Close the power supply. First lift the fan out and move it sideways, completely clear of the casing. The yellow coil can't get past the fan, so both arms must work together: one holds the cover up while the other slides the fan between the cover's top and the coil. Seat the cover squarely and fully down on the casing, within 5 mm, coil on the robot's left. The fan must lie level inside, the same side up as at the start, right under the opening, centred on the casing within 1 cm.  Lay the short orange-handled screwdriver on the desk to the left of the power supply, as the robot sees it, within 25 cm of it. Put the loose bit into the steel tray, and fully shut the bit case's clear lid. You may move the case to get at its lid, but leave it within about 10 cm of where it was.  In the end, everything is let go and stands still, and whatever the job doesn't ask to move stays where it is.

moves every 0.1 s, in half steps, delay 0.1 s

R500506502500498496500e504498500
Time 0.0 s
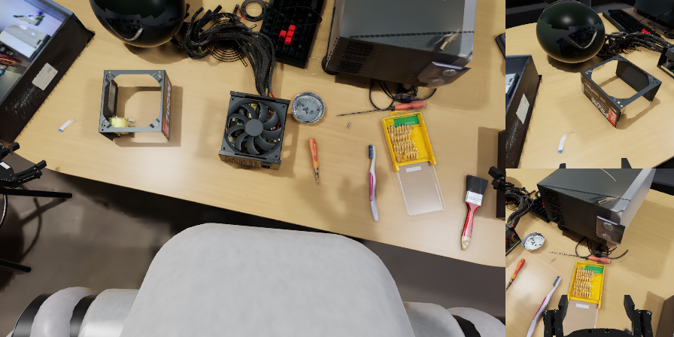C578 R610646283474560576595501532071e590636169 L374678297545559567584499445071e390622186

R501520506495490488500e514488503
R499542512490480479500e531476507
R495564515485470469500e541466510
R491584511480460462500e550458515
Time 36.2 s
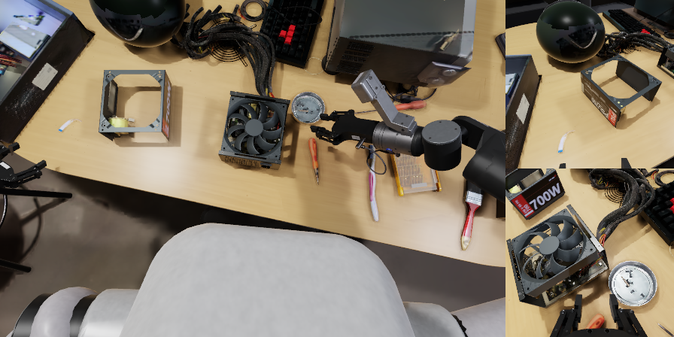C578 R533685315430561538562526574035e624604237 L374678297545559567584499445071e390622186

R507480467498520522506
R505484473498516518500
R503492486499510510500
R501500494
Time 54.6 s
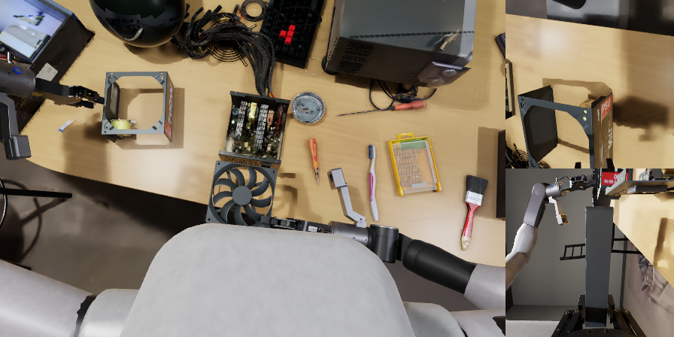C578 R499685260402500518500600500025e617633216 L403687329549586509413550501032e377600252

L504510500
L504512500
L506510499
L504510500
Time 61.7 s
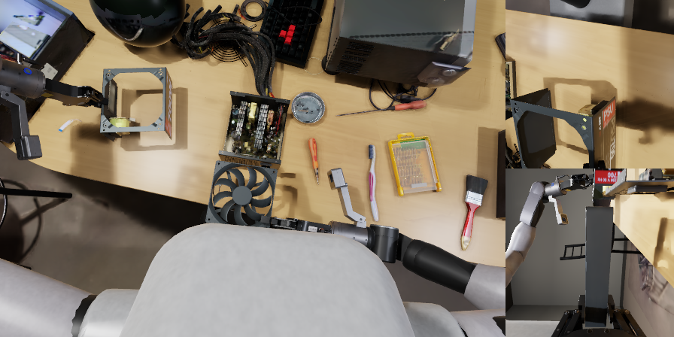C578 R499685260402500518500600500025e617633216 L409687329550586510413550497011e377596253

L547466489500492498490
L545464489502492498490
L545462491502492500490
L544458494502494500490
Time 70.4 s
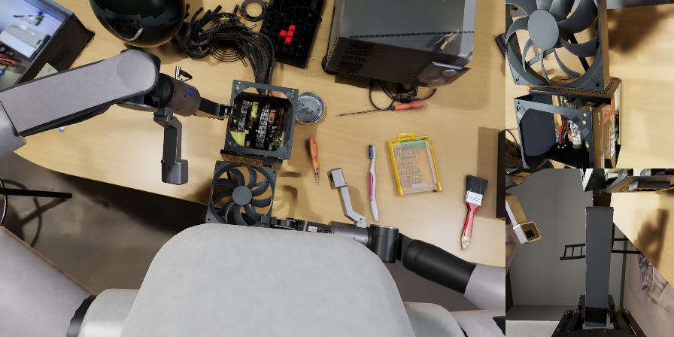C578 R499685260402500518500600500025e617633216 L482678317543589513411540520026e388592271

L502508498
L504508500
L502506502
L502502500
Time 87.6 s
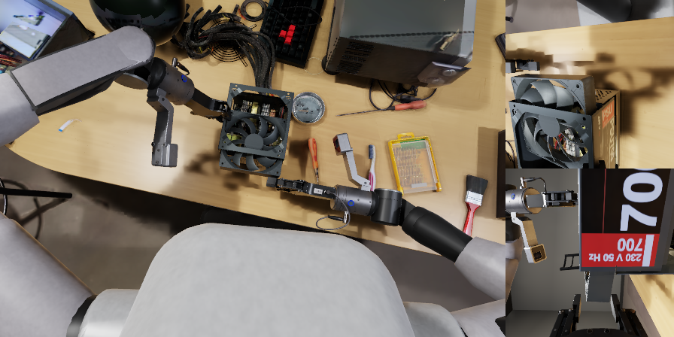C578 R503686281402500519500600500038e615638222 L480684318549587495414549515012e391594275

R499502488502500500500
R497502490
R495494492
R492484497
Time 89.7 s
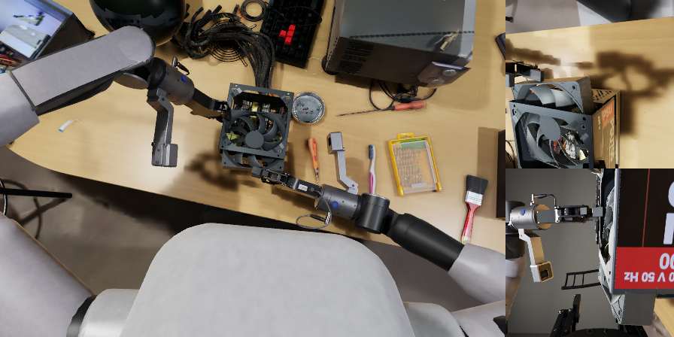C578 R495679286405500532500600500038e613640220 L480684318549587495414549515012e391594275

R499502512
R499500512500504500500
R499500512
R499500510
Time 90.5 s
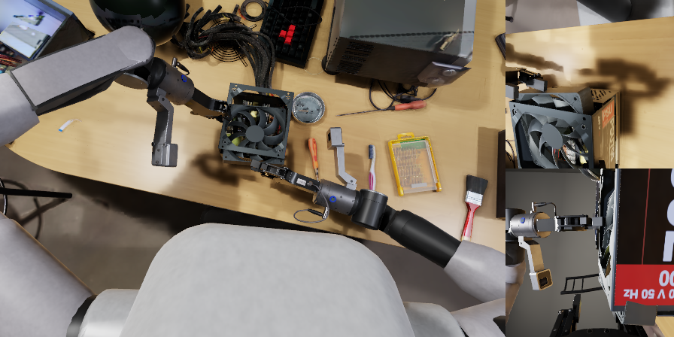C578 R495679289406500534500600501038e612642221 L480684318549587495414549515012e391594275

R499500508500502500500
R501502508
R501502508
R499502508500502500500
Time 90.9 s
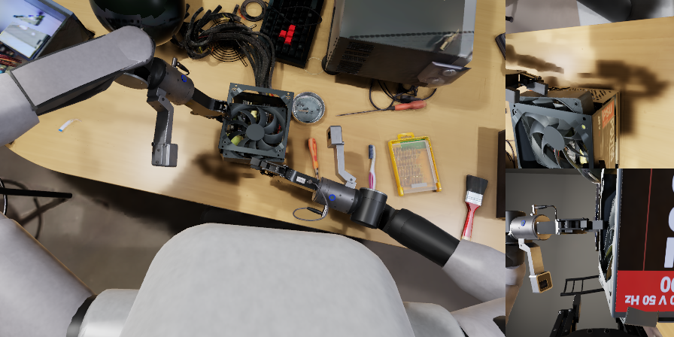C578 R495679291406500535500600501038e612642221 L480684318549587495414549515012e391594275

R499500508
R501502506
R501502506
hold
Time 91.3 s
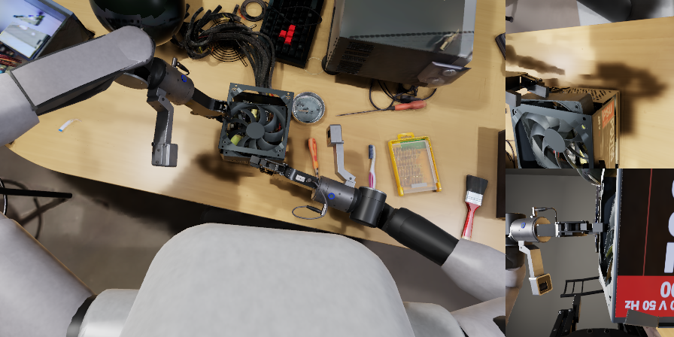C578 R494679292407500536500600501038e612643222 L480684318549587495414549515012e391594275

hold
hold
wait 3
R501500506500508500500
R501500512500514500500
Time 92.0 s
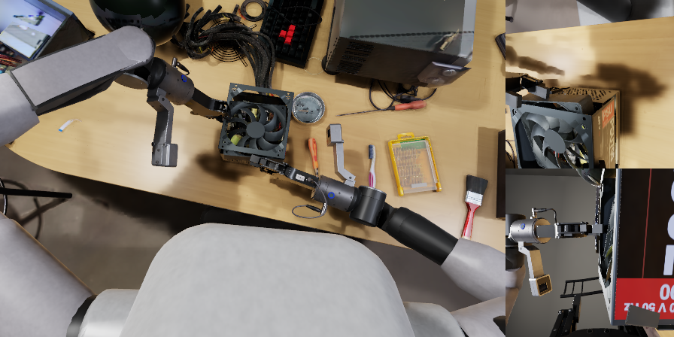C578 R495679293407500537501600501038e611643222 L480684318549587495414549515012e391594275

R497498508498514502500
R497498508498514502500
R497498508500516500500
R497496510500516500500
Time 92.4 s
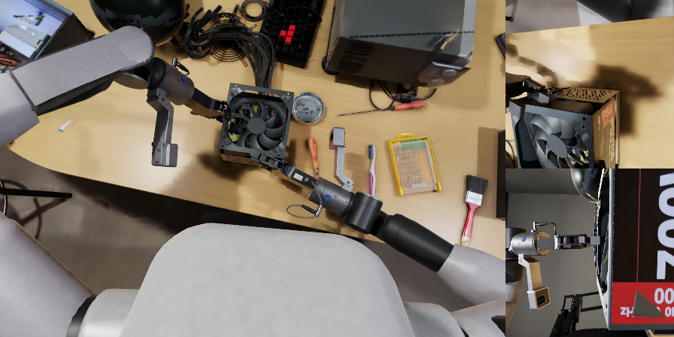C578 R495680295412501547501600500038e610644219 L480684318549587495414549515012e391594275

R497496510500514502500
R497496510500514502500
R487498509500510500500
R479496508500506500500
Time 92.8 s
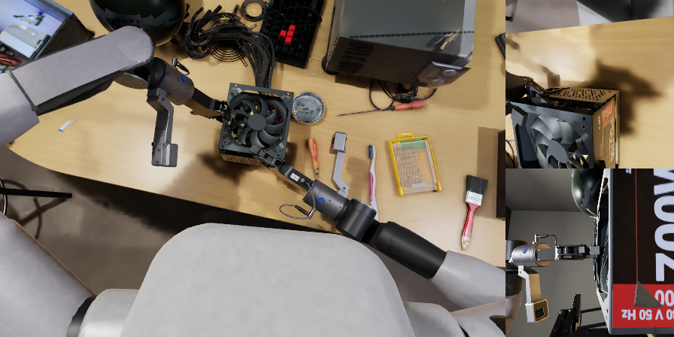C578 R494680298417501556501600500038e608646217 L480684318548587495414549515012e391594275

R475496509500506502500
R475496509
R491498493500496500500
R508500479500490500500
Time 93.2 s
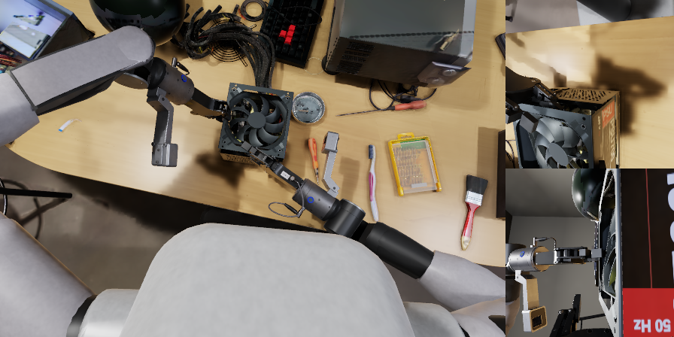C578 R490679299419500558500600500038e606649217 L480684318548587495414549515012e391594275

R514500476500488500500
R514498476500488500500
R513498475500486500500
R512498475502488500500
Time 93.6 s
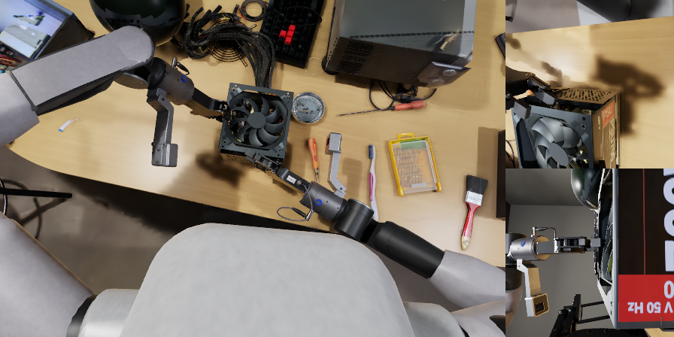C578 R492680295414500551500600500038e609646218 L480684318548587495414549515012e391594275

R524476479502490500500
R536454480500492500500
R552430479502490500500
R557422470500488500500
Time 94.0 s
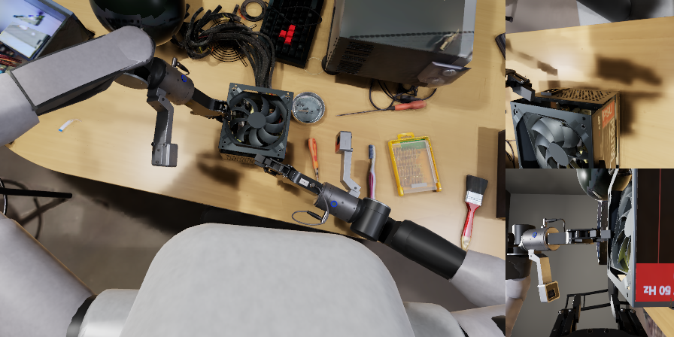C578 R498673291411500545500600500038e615637218 L480684318548587495414549515012e391594275

R554430474500488498500
R544442475502490498500
R525468485502494498500
R507492491
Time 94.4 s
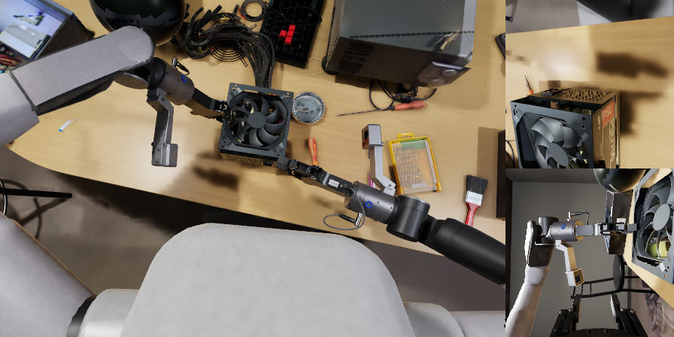C578 R508660287408500539500600501038e623619218 L480684318548587495414549515012e391594275

R500498496
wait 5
L500504500
L500508500
L500512502
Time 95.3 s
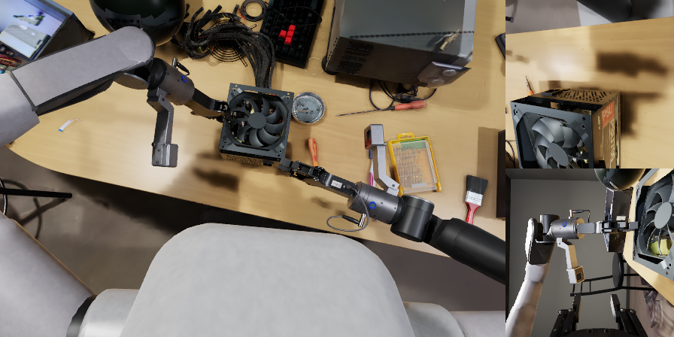C578 R508659286407500538500600501038e624617218 L480684317549587495414549515012e391595275

L498512504
L498512504
L496512502
L496512502
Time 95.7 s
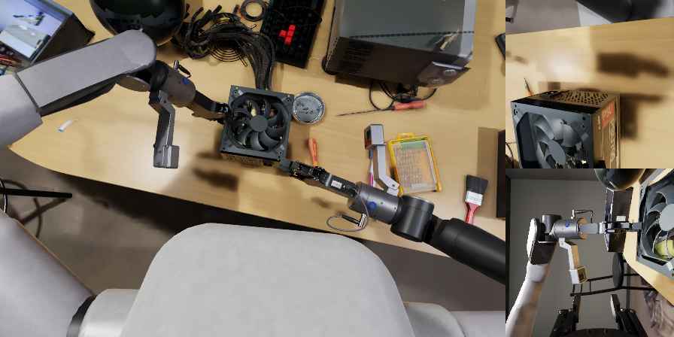C578 R508659286407500538500600500038e624617218 L480686317549587494414549515012e392595276

L496514504
L496514504
L496514502
L496508504
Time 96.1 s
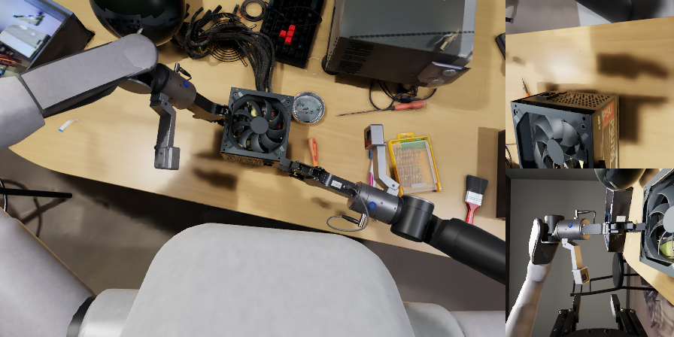C578 R508659286407500538500600500038e624617218 L480688317549587494414549515012e392596276

L496506504
L496504504
L496504504
L496504504
L496504504
L496502504
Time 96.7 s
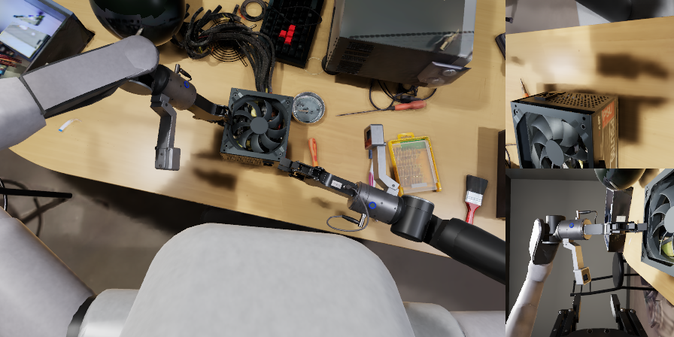C578 R508659286407500538500600500038e624617218 L480688317549587494414549515012e392597276

L498502504
hold
hold
hold
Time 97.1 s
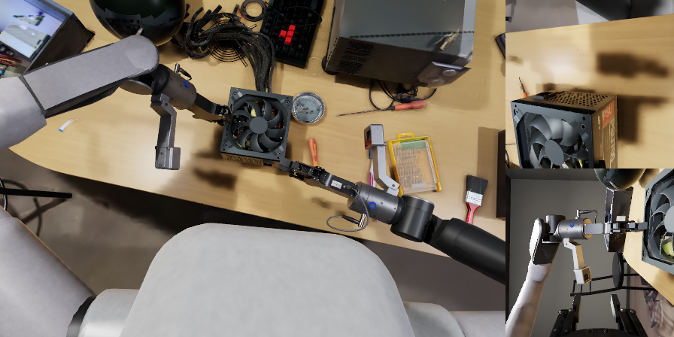C578 R508659286407500538500600500038e624617218 L480689317549587495414549515012e392597276

hold
L498504500
L498508500
L498510498
L498508498
L498508500
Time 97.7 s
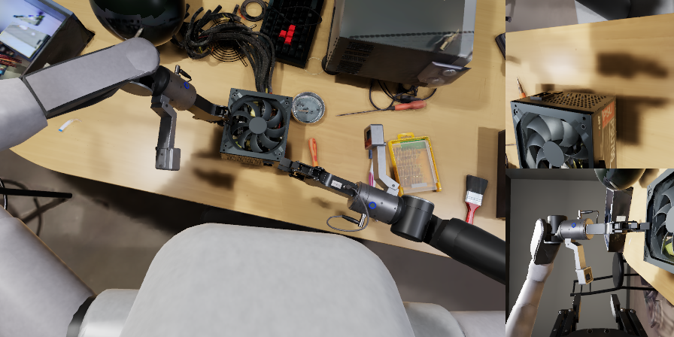C578 R508659286407500538500600500038e624617218 L480690317549587495414549515012e392597276

L500510500
L500508500
L498504500
hold
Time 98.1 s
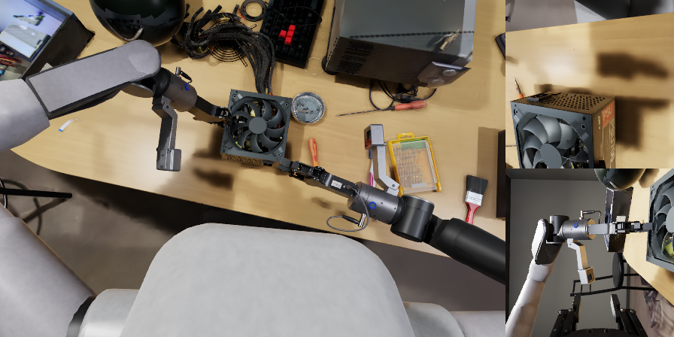C578 R508659286407500538500600500038e624617218 L480691317549587495414549515012e392598277

hold
hold
L500502498498500500514
L500500498498500500508
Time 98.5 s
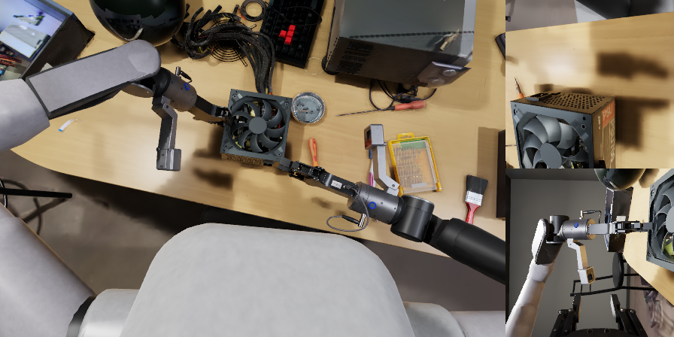C578 R508659286407500538500600500038e624617218 L480691317549587495414549515013e392598277

L500500498498500500505
hold
hold
hold
L488480501
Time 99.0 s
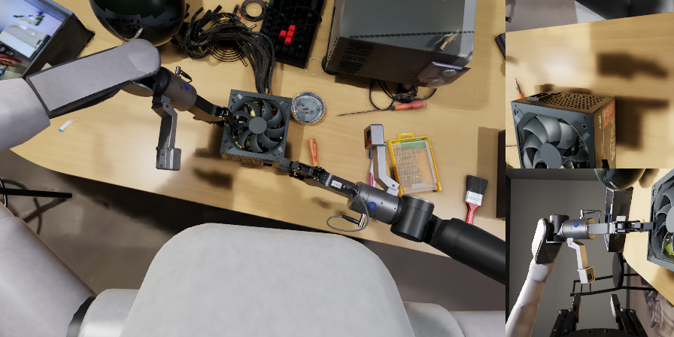C578 R508659286407500538500600500038e624617218 L480691317549587494414549515020e392597276

L474460503
L467454507504498500506
L465458508506498497506
L453456509517498492506
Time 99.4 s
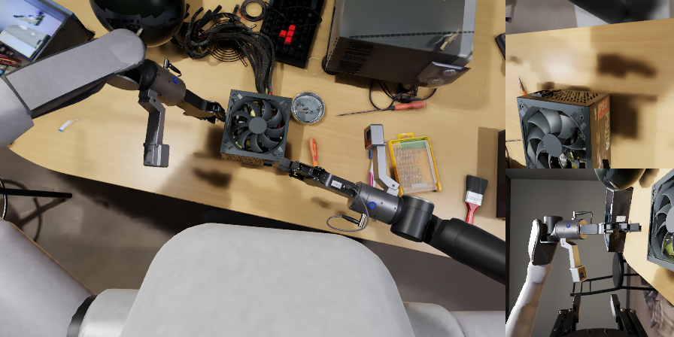C578 R508659286407500538500600500038e624617218 L475685318549587495414549515023e388595271

L439454516529496489500
L423444516533494487500
L413436519535494486500
L409434519535494486500
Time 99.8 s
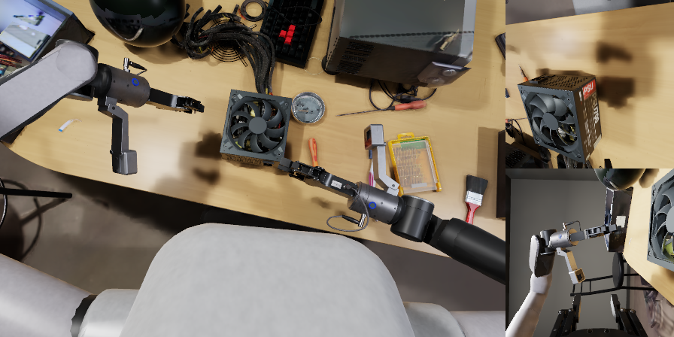C578 R508659286407500538500600500038e624617218 L462674321556582513418552523027e378596254

L409434517535494486500
L407434517533494487500
L405434518533494487500
L404436520535492488506
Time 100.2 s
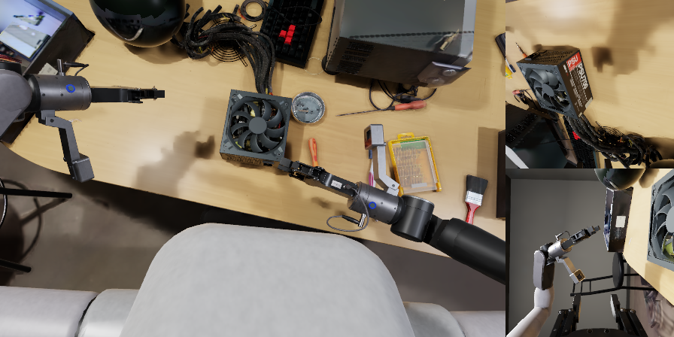C578 R508659286407500538500600500038e624617218 L444660324564570533423554534027e373599232

L404436522535492488506
L417446518529492489500
L429456515523494492500
L458478506512496497500
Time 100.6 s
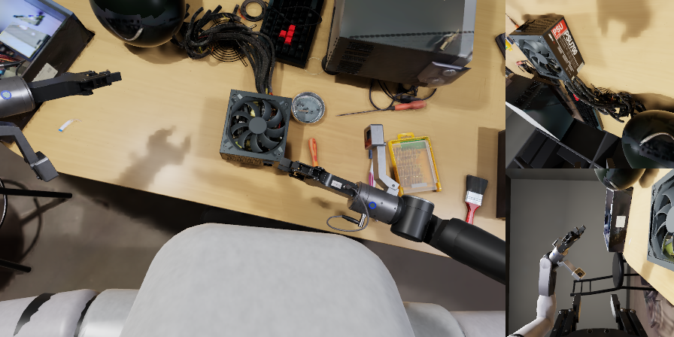C578 R508659286407500538500600500038e624617218 L427648328568554550427553543033e373602219

L482496504
L496502500
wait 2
R508494503503496492500
R517488506504490481500
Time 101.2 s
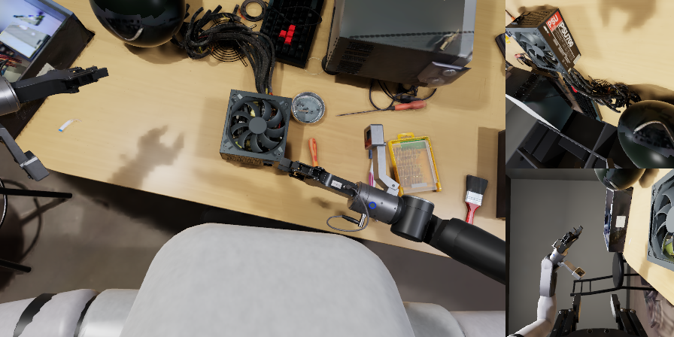C578 R509659286407501537501600500038e624616218 L424646329568551553427552544033e373603217

R525478512507486473500
R529472513511484469500
R532470515513482467500
R532470515511482467500
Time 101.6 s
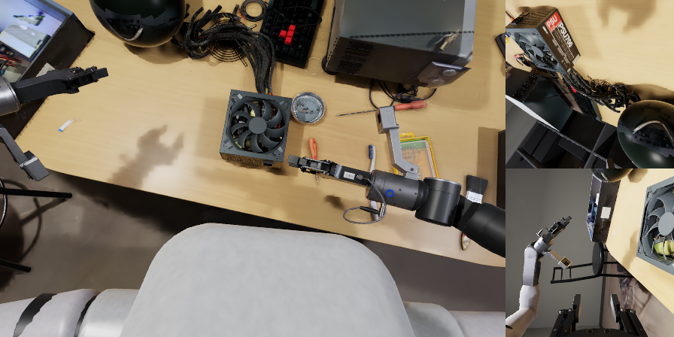C578 R514656287405518527520598505038e626604219 L424646329568552553426552544033e373603217

R534470517511482467500
R534470517513482467500
R534470519513484467500
R534470521513484469500
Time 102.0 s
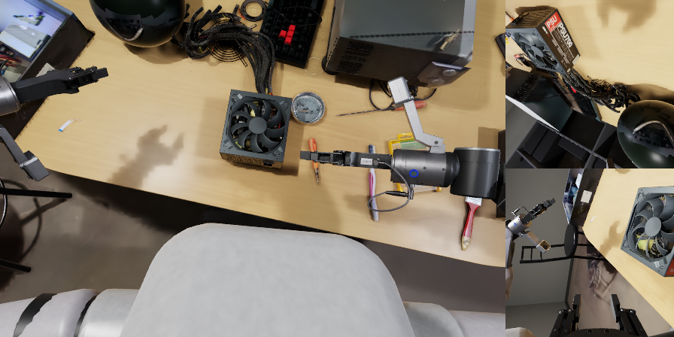C578 R520651288409539515541590515038e626597219 L424646329568552553426552544033e373603217

R528472521511486473500
R522474520510488479500
R511482513507494489500
R503490512
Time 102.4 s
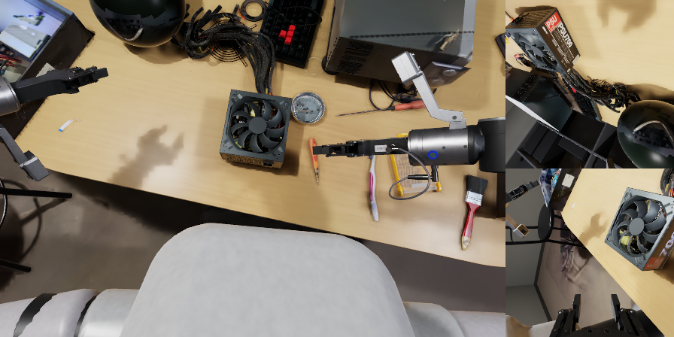C578 R525647290417555509555580524038e626599219 L424646329568552553426552544033e373603217

R501498506
R500498504
R500498504
R500498504
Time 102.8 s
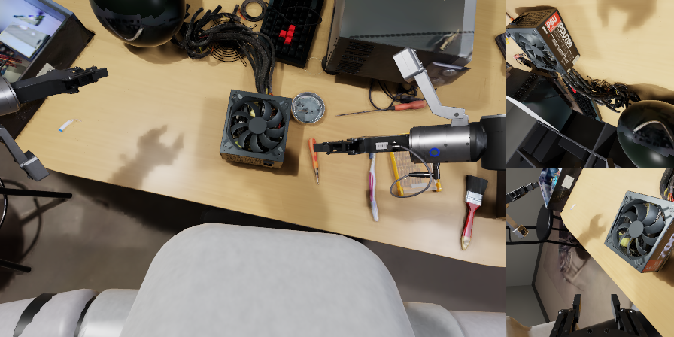C578 R525646291417555509556579525038e626600220 L424646329568552553426552544033e373603217

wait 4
R502504502e500500500
R505520506502502496500e500508502
R505542510501504490500e499518506
R505560512500506484500e499530510
R506572516502508480500e497538514
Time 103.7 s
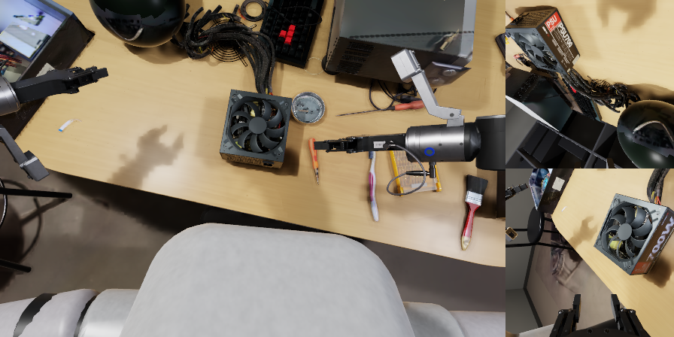C578 R527652293421560513561575525038e626603221 L424646329568552553426552544033e373603217

R508582515504508476500e496542517
R505590514503508474500e494548521
R503592514503508474500e490554523
R503590512505508471500e487556525
